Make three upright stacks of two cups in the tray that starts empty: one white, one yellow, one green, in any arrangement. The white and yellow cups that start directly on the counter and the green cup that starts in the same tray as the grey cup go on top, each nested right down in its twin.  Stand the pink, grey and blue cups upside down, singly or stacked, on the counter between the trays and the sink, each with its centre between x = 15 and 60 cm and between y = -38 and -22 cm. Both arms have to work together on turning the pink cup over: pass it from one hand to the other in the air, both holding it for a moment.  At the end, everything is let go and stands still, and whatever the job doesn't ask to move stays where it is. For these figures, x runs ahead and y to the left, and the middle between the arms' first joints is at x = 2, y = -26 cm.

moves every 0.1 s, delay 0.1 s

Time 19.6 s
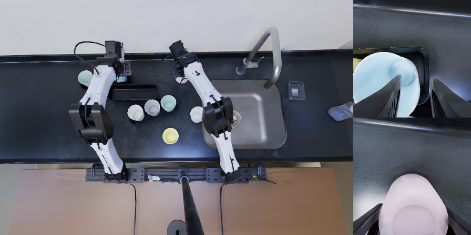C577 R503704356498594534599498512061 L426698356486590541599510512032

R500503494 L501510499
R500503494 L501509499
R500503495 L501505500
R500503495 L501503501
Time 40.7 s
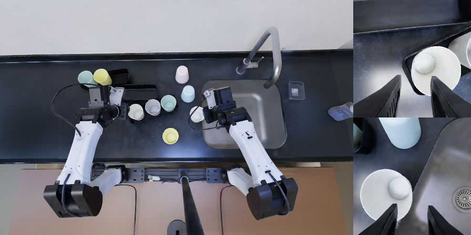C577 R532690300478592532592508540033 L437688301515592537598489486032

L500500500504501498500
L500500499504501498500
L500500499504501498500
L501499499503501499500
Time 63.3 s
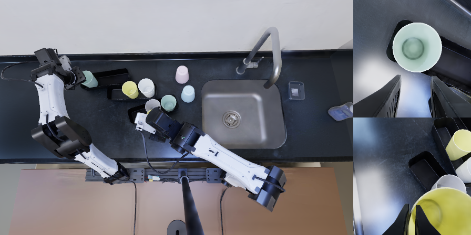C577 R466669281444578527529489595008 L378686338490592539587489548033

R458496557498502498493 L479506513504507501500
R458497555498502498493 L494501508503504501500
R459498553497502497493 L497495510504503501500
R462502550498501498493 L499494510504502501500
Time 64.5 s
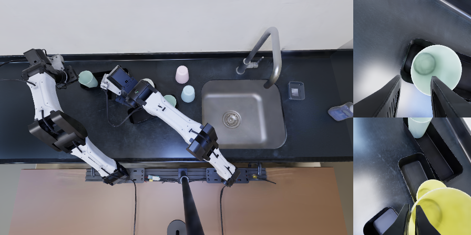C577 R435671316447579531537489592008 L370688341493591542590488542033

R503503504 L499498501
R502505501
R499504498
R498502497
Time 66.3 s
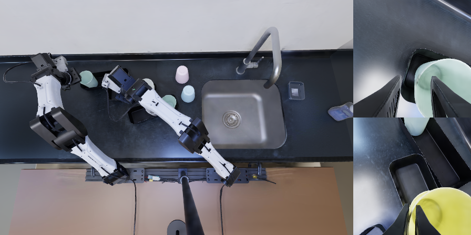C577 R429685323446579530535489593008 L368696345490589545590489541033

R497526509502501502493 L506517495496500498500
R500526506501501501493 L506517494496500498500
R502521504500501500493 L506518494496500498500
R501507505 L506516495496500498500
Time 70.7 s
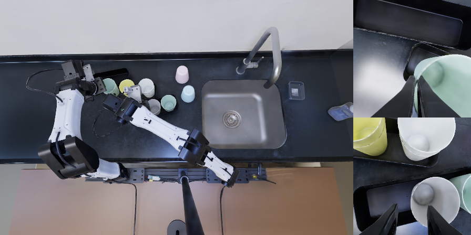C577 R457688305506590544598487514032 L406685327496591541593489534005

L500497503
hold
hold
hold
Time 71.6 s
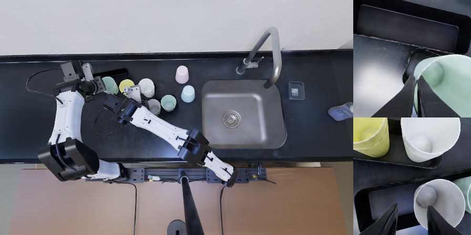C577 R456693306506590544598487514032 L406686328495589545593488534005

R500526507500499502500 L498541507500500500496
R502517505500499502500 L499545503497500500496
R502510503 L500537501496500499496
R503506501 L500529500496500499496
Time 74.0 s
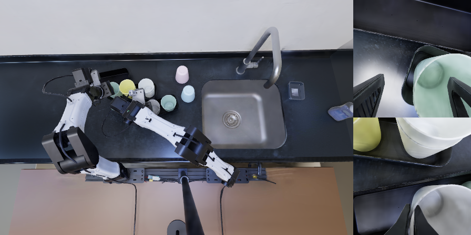C577 R457701307504590543598488514006 L406700328495591542593489534077

R501491498500500499495 L526459487497504482508
R504481496499500498495 L545436485498507468500
R508466493498500496495 L561418486505510453500
R514457489497500493495 L570408485510511443500
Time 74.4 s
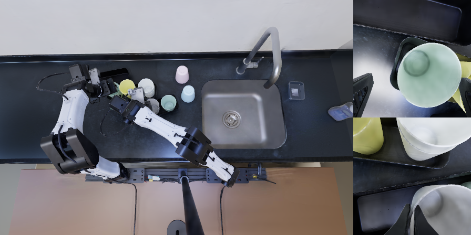C577 R457697308504590544598489514006 L412693328511591539592476530093

R505451492499500498495 L571408485513511436500
R495453496500500502495 L572410487515513432500
R491456500502498514495 L574414488514514432500
R490462502503496524495 L573414487513514433500
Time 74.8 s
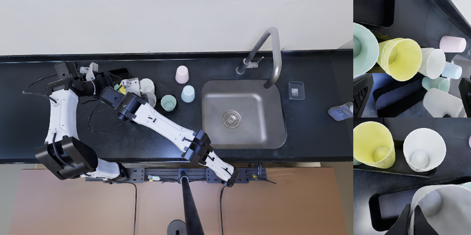C577 R455675309496588548599497514006 L429674327559567545568428518093

R506469500499493533495 L569430484510513445500
R511450506500491547495 L566441482508512457500
R530432518503491560495 L556447486509509469500
R541424525505491567495 L546449491510506476500
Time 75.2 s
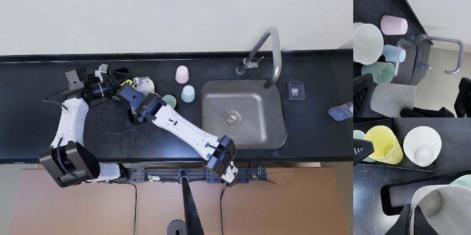C577 R464669306473587542596522515006 L449663323586529543526404513093

R550429524504491570495 L541449496512504480500
R551433520503489570495 L542450497513502482500
R551440512501486568495 L552456495513503485500
R553443505499483566495 L559462494512502488500
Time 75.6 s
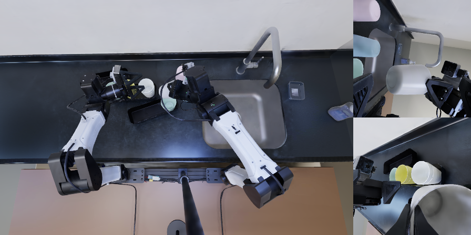C577 R492654317432556546567574508006 L464659322591511541507401510093

R539450504504486555495 L549471493510503493500
R527456504508490543495 L536484493506503496500
R503470498508491527495 L515492498504500498500
R490485497506493515495 L504496501
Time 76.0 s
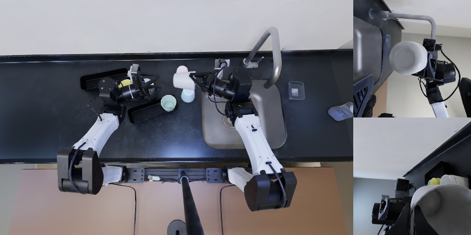C577 R509645323413514547519598506005 L481653319594502535501400503093

R489496497503494508495 L500497501
R492504498501496504495 L500497500
R493505497501496503495 L501497499
R493506497501495502495 L501497499
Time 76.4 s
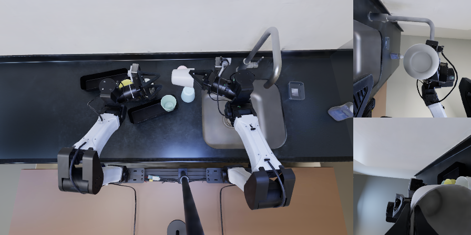C577 R508642323412509547514599508005 L481653320593501536500400503093

R493507496501495502495 L501498499
R493508496501495501495
R494506496501496501495
R496501497502497501495
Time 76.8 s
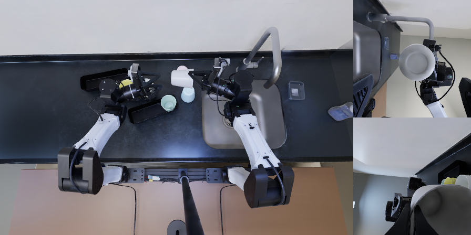C577 R508644323411508545513599507005 L481652320593500536500400502093

R498497498
R499498500
hold
hold
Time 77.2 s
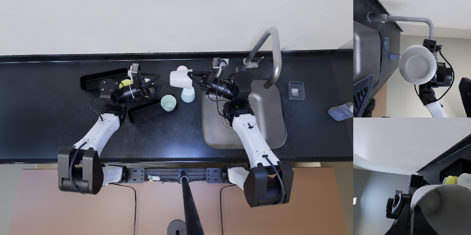C577 R507643322410506543511599510005 L481652320593500536500400502093

hold
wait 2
L507497503499502501500
L514495506499503501500
L525494509
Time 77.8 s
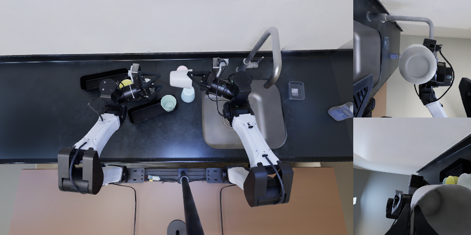C577 R507643322410506543511599510005 L482652319593501535500400502093

L532492513
L532496511
L528499509501499501500
L519500508
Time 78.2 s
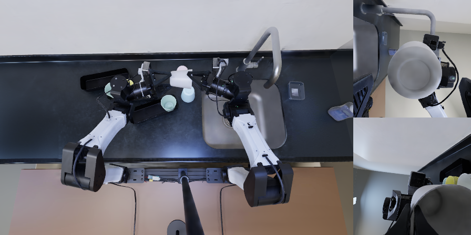C577 R507643322410506543511599510005 L493651319595501531500400503093

L513500508501499501500
L506496508
L503494508
L501493508
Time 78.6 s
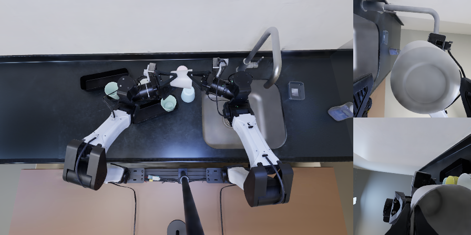C577 R507643322410506543511599510005 L497653319595502531501400504093

L501493507
L501494507
L501494507
L501495506
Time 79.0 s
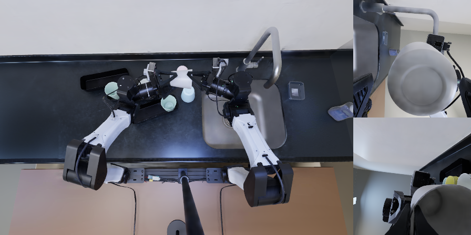C577 R507644322410506543511599510005 L497652320595501532500400503093

L500499504
L500502502
L500502501
hold
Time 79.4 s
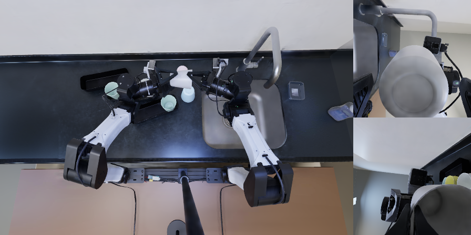C577 R507644322410506542511599509005 L497651321595502532501400502093

hold
hold
hold
R500500500500500500521 L500499500500500500460
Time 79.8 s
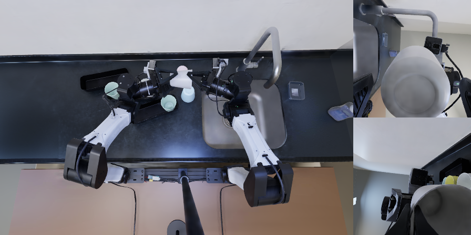C577 R507644322410506542511599509005 L497652321595502532501400502093

R500500500500500500521 L500499500500500500460
R500500500500500500516 L500499500500500500460
L500499500501500500460
L500499500501500500460
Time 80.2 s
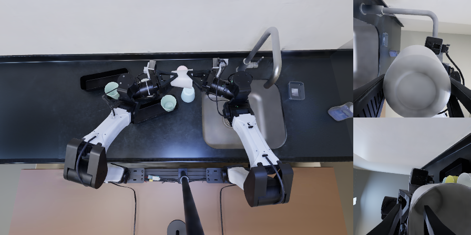C577 R507644322410506542511599509025 L497652321595502532501400503061

L500499499501500500460
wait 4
R509500498500499500500
R518500496500498500500
R537500495500497500500 L491503497500501502490
R552501493500496500500 L482508495500502504490
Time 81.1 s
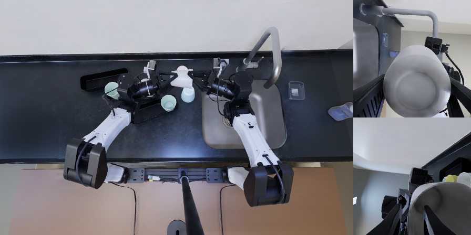C577 R509644322410506542511599509025 L497652321595502532502400502061

R549500496501498500500 L478522484503505513490
R537498497502499499500 L477533472506509522490
R517498496502497499500 L485538458509512532490
R507498496502497499500 L492540451511514539490
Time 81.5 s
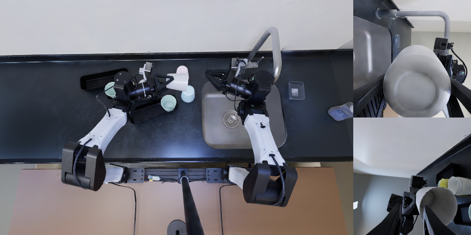C577 R524644323411507545511599507025 L492659319594514531516401498061

R504496498502497499500 L495545442514518550490
R504495499503498499500 L496554432516522560490
R505495499503499499500 L499555428516523564490
R505493500503499499500 L496552432517521564490
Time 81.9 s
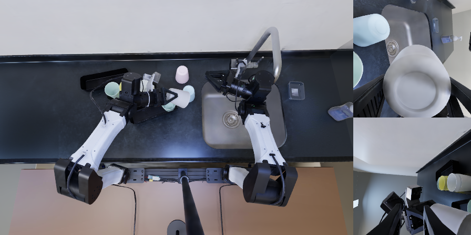C577 R524645323410507543511599506025 L494669306583552522556420477061

R504493500503499500500 L495545440520517562490
R502493500 L494538448523515560490
R501496500 L499535454522513551490
R500497500 L504534460520512543490
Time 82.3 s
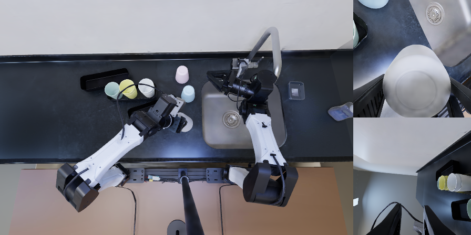C577 R525645322410507542511599507025 L502683283547586519579469446061

R501497501 L501536473511508529490
R500497501 L496535482503504518490
R500498501 L490522494500499510490
L488515498499497506490
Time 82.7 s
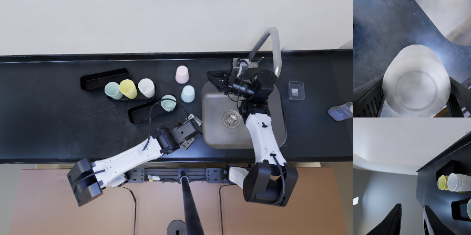C577 R525644322409506542511599509025 L507691273527593525574497432061

L488514498498497505490
L488514497498497505490
L489514497498497505490
L489514497498497505490
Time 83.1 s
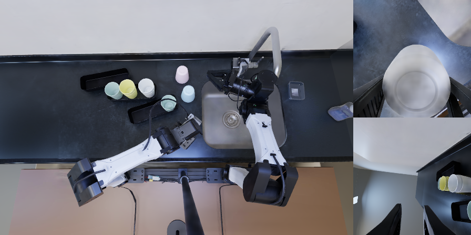C577 R525644323409506542511599510025 L507691273526593526574498433061

L490512497498497504490
L493507498498498503490
L496503499
L498501499
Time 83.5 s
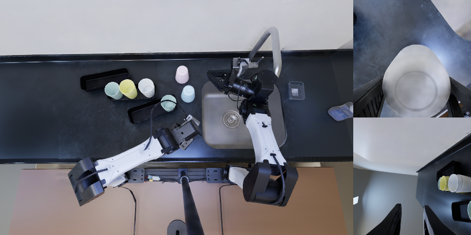C577 R525644323409506542511599510025 L505694272523594525575500434061

L498501499
L498500499
L498500499
hold
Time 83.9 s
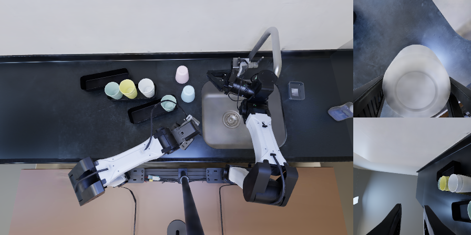C577 R525644323409506542511599510025 L504694272522594525575500434061

hold
hold
hold
hold
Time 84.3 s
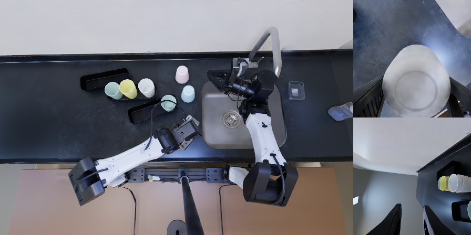C577 R525644323409506542511599510025 L504695272521595524575500434061

hold
L502506502501500498490
L504514503502500497490
L504522502502500497490
L506526503503500496490
L506521503502500497490
L504515503502500498490
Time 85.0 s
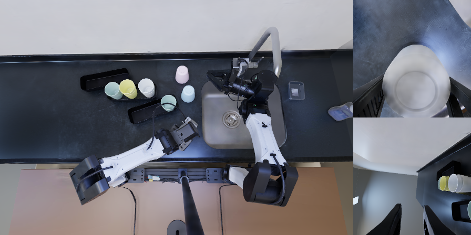C577 R525644323409506542511599510025 L503702271520595524576501434061

L505507503502500497490
L504505502
L502504501
L502504500
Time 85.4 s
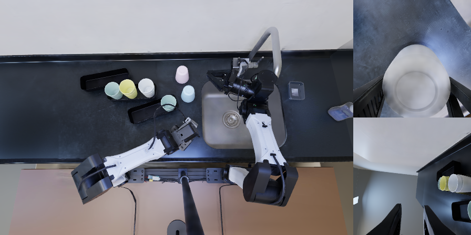C577 R525644323409506542511599509025 L503703272521595525576500435061

L501504500
L501504500
L501504500
L500504499
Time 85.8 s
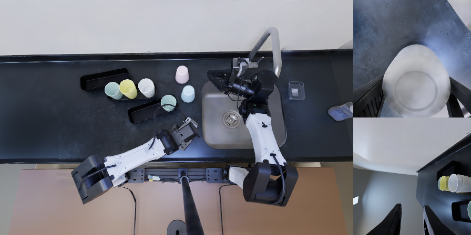C577 R525644323409506542511599509025 L504703272522594526576500435061

L499504497
L498504497
L498504497
L498504497
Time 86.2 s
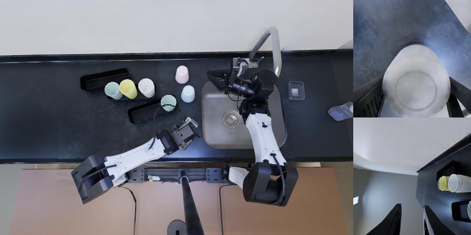C577 R525644323409506542511599509025 L504703273523594527576500435061

L498503497
L497503497498501501516
L497503497498501501516
L494495495498501503514
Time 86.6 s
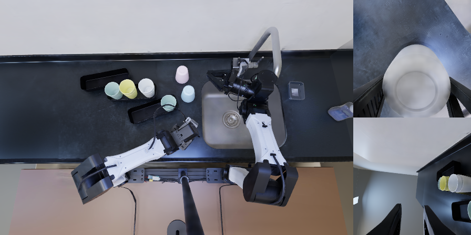C577 R525644323409506542511599509025 L504704272522594527576501435068

L496483496498501503500
L494463495497501504500
L493445496497501504500
L501432502500502499500
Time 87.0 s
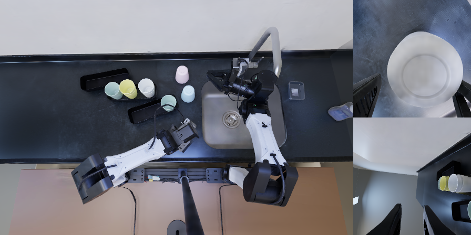C577 R525644323409506542511599509025 L501703271516596523576503435075

L503430505501503495500
L495443523502502491500
L488456541503502488500
L475473558504499488500
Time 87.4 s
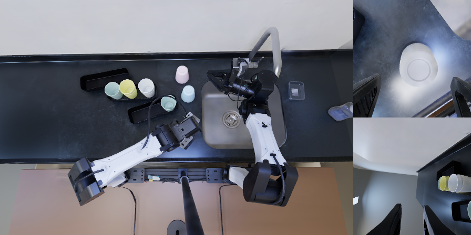C577 R525644323409506542511599509025 L502688275521595524576500435075

L473480565505499487500
L474484567506499487500
L474488568506499487500
L476493563505498489500
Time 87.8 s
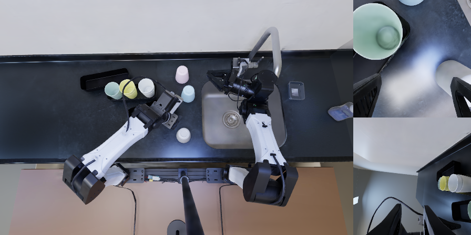C577 R525644323409506542511599509025 L488687295525593526582494444075

L479495560504498491500
L489488548506499492500
L495483539507499493500
L503481525507501494500
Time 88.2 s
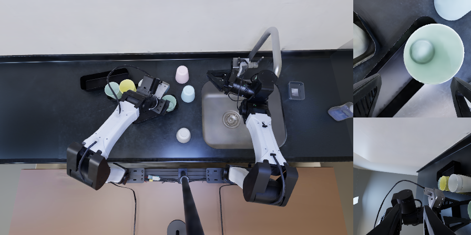C577 R525644323409506542511599509025 L476692311526593527587489452075

L507480518506503495500
L509481514506503495500
L508481514506502496500
L507481513506502496500
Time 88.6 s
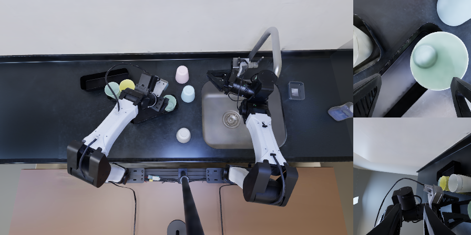C577 R525644323409506542511599509025 L477692312527592527586489451075

L507481513506502496500
L506484511505502497500
L504490507503501498500
L502495503
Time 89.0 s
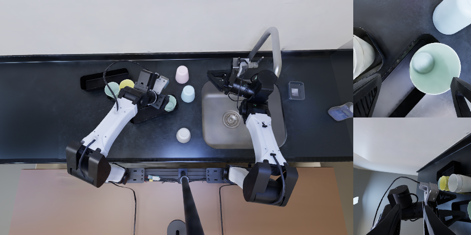C577 R525644323409506542511599509025 L478688315530590530585489449075

hold
hold
hold
L499500501500500500460
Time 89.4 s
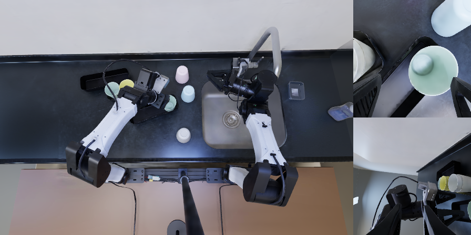C577 R525644323409506542511599509025 L479687315531590531585488449075

L499501501500500500460
L499501500500500500476
hold
L503510505501500500500
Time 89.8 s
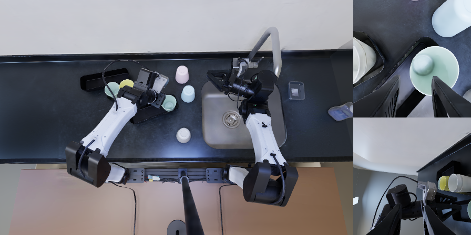C577 R525644323409506542511599509025 L478687315531590531585488449034

L506519511502500499500
L506530512
L505537508501500499500
L500536498499500501500
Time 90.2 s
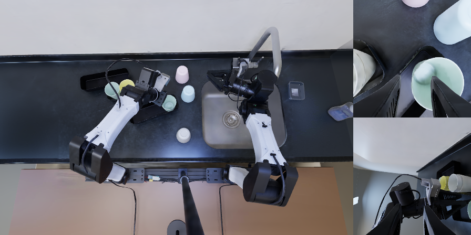C577 R525644323409506542511599509025 L480691319532589533585489449033

L497532492497500502500
L497521492
L498515493
L497512493
